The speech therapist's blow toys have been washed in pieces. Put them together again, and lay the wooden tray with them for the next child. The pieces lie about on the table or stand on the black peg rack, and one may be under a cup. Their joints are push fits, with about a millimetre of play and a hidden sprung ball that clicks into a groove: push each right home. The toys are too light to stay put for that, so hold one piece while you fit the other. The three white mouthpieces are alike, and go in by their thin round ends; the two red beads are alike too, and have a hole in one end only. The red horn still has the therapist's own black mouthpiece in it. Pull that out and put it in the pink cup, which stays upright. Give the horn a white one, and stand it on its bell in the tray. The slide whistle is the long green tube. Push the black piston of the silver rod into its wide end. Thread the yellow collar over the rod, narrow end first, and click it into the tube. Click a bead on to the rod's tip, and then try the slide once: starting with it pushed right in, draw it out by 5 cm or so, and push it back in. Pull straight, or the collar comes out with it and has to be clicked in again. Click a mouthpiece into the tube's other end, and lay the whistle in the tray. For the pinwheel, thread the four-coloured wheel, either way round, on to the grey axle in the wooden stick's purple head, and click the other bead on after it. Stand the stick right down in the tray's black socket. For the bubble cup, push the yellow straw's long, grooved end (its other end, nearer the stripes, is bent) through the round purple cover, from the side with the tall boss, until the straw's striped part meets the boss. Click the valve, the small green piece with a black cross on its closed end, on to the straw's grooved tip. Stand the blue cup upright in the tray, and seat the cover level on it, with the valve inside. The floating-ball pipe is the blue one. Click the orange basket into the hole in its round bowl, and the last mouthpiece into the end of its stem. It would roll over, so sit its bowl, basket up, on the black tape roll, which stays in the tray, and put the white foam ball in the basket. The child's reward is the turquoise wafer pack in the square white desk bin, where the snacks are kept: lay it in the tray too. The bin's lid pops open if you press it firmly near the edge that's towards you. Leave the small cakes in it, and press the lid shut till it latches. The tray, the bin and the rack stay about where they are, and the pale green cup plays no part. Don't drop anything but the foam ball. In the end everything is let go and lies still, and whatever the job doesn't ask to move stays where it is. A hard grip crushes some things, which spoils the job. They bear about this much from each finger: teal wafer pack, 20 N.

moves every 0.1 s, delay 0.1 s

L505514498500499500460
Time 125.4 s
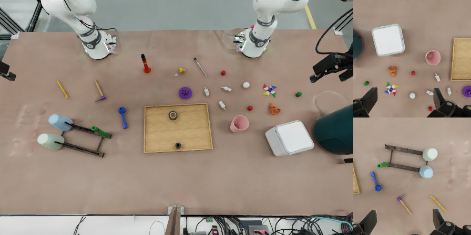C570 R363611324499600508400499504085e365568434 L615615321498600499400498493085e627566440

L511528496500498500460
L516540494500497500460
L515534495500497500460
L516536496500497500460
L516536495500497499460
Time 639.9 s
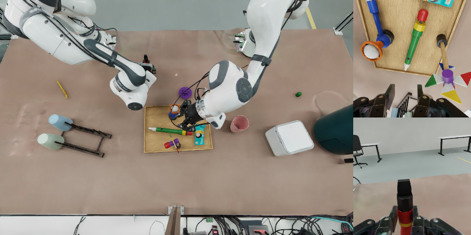C570 R455702413504532595600507493024e373602390 L500681313445584502513511401036e594590409

R512492461497515514490 L497494553488517500500
R512494465497515513490 L498495549489516499500
R514495463497516513490 L498494550488516499500
R515495462497516513490 L497493551488517499500
R514495465497515512490 L498494547488516500500
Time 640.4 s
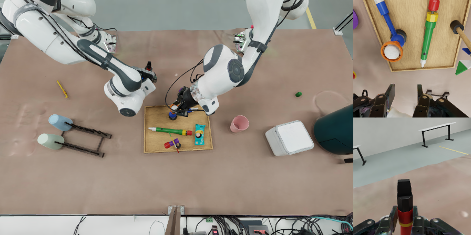C570 R460701399516538591595519476024e372601391 L496679328446584503494500400036e597583417

R515495463498516513490 L498494549488516500500
R516495461498517514490 L498494551488517500500
R515496465498515513490 L500494547488516499500
R515496463499516512490 L499494548488516499500
R515496462499517513490 L498494549487517500500
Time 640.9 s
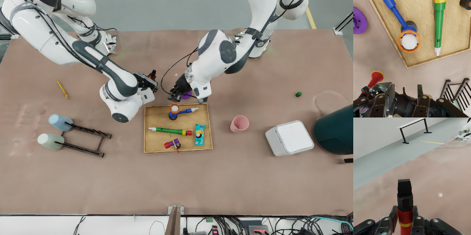C570 R466701386528544585585529457024e372601391 L491676344447584504474488404036e599577425

R514496465500516512490 L499495545488516500500
R512496467500515511490 L498498545489515500500
R511496471501513509490 L498500541489514500500
R509497475501512508490 L499501536490513500500
R508497478501511508490 L498505528491510500500
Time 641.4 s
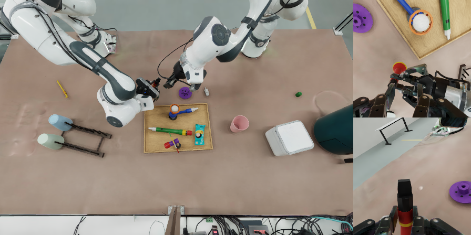C570 R471700373538549578572537442024e374601391 L486675360447585505456478413036e600574431

R507497481501510507490 L499508521493507500500
R506497484502508506490 L500510515494505500500
R503497489502506505490 L502508510495504500500
R501497493502504504490 L502509507496503500500
R500498495502503503490 L501510504496502500500
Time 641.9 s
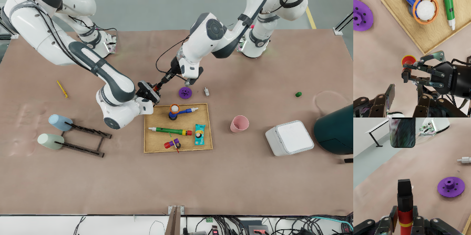C570 R473700369541551575567540437024e374601391 L484677365448585505451475417036e600574432

R500498497502503503490 L499511503497501500500
R500498497502503503490 L499511503497501500500
R500498497502503503490 L497513502497501500500
R500498497502503503490 L496515502497501501500
R500498497502503502490 L496513501497501501500
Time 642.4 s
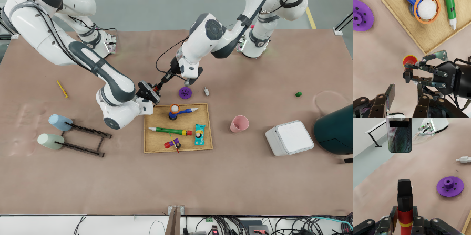C570 R474700369541551575566540436024e374601391 L484678365448585505450475417036e600574432

R499498497502502502490 L497511501497501501500
R499498498 L498509501497501501500
R499498498 L499507501497501501500
R499498498 L499506501
R499498498 L499506501
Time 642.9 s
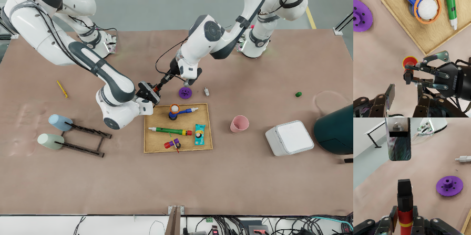C570 R474700368542551575565541436024e374601391 L484679365448585505450475417036e599574432

R499498498 L499506501
R499498499 L499506501
L499506502
L500505502
L500502502
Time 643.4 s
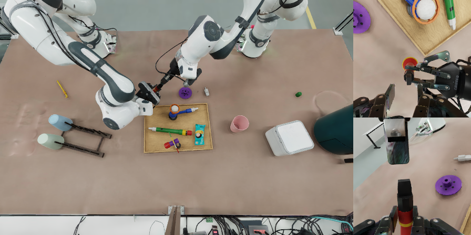C570 R474700368542552575563542435024e374601391 L483681365448585503450472418036e599575432

hold
hold
L500498500
L500498500
hold
